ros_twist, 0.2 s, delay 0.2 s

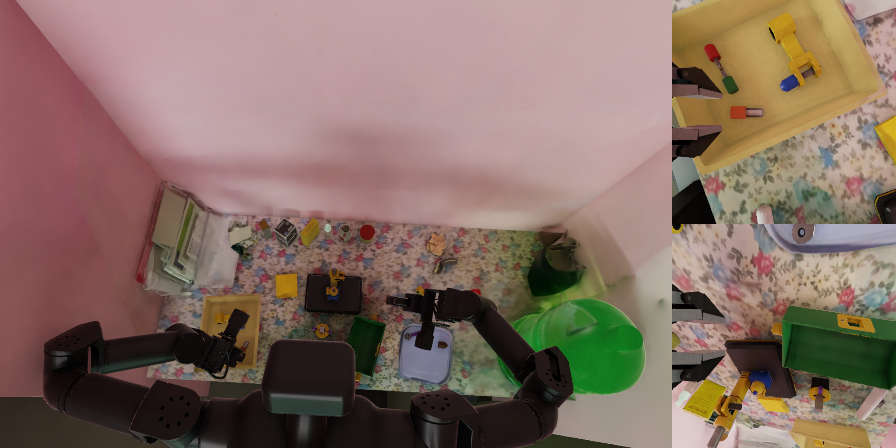R 359 -222 117, 21 61 -76, 1 78 63, 28. L 170 278 82, 9 -2 -100, -35 -94 -1, 29. Camera 65 -43 1399, 40 2 -92, 6 -100 1

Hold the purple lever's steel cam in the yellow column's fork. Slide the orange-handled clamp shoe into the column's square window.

right_twist: {linear: {x: -0.035, y: -0.077, z: -0.018}, angular: {x: -0.09, y: 0.53, z: -0.48}}
right_gripper: {position: 0.029}
left_twist: {linear: {x: 0.000, y: 0.000, z: 0.000}, angular: {x: 0.00, y: 0.00, z: 0.00}}
left_gripper: {position: 0.027}
